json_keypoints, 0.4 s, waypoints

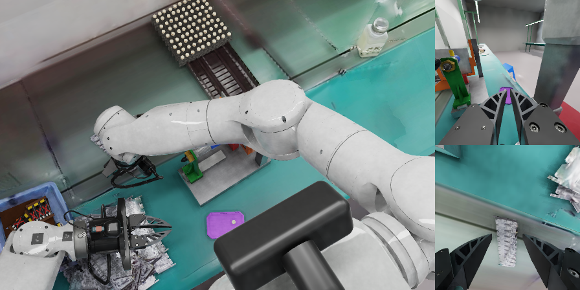R 463 113 37, 20 8 -98, -36 93 0, 57. L 235 102 129, -31 -92 -24, -95 32 0, 16. Camera 37 84 1071, 31 -17 -93, -48 -88 0
{"right": {"points": [439.8, 103.3, 154.4, 477.2, 76.8, 37.0, 449.3, 148.6, 37.2]}, "left": {"points": [272.2, 212.7, 158.6, 218.2, 108.2, 129.3, 251.8, 96.8, 129.3]}}

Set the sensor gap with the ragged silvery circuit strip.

{"right": {"points": [446.2, 106.2, 138.1, 483.2, 80.2, 20.7, 455.8, 150.8, 20.9]}, "left": {"points": [272.5, 212.8, 158.7, 218.4, 108.2, 129.4, 252.1, 96.9, 129.4]}}
